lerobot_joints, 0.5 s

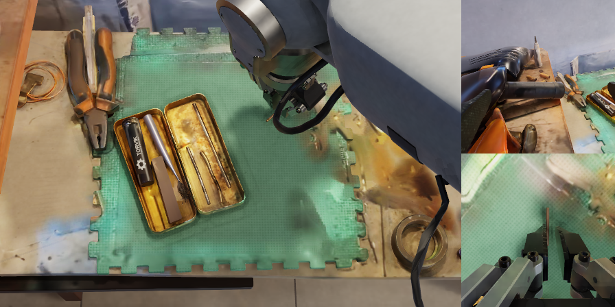R joints 5 79 -61 43 157 -5 67, 621 -104 14, 7 -8 -99, -72 -69 0, 13. L joints 102 -64 -28 -127 -19 6 -9, 419 224 221, 96 -11 -27, -12 -99 -2, 100. Camera 297 1 705, 36 -6 -93, -2 -100 6
{"right_j1.pos": 4.8, "right_j2.pos": 78.8, "right_j3.pos": -61.2, "right_j4.pos": 43.3, "right_j5.pos": 156.7, "right_j6.pos": -4.7, "right_j7.pos": 67.4, "right_grip.pos": 13, "left_j1.pos": 101.6, "left_j2.pos": -64.5, "left_j3.pos": -27.8, "left_j4.pos": -126.7, "left_j5.pos": -18.6, "left_j6.pos": 6.3, "left_j7.pos": -8.7, "left_grip.pos": 100}

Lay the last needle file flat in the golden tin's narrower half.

{"right_j1.pos": 2.6, "right_j2.pos": 79.4, "right_j3.pos": -55.9, "right_j4.pos": 42.4, "right_j5.pos": 151.9, "right_j6.pos": -5.8, "right_j7.pos": 68.5, "right_grip.pos": 13, "left_j1.pos": 101.6, "left_j2.pos": -64.5, "left_j3.pos": -27.8, "left_j4.pos": -126.7, "left_j5.pos": -18.6, "left_j6.pos": 6.3, "left_j7.pos": -8.7, "left_grip.pos": 100}
